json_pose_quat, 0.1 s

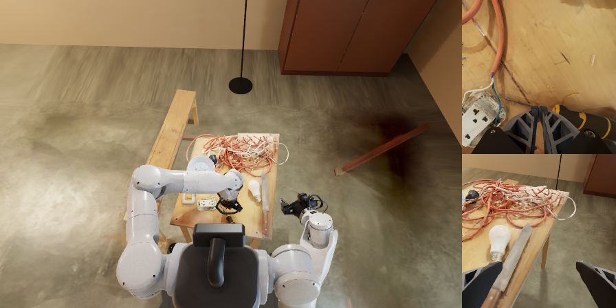R 351 -296 166, 77 22 -60, 29 -96 1, 82. L 345 -19 60, 0 0 -100, -66 -76 0, 2. Camera -114 -18 1222, 55 -1 -84, 1 -100 2
{"right": {"position": [0.351, -0.296, 0.166], "rotation": [0.060, -0.885, -0.131, -0.443], "gripper": 0.082}, "left": {"position": [0.345, -0.019, 0.060], "rotation": [0.001, -0.937, 0.350, 0.000], "gripper": 0.002}}

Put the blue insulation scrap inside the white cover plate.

{"left": {"position": [0.363, 0.030, 0.065], "rotation": [0.000, -0.894, 0.448, 0.000], "gripper": 0.000}}
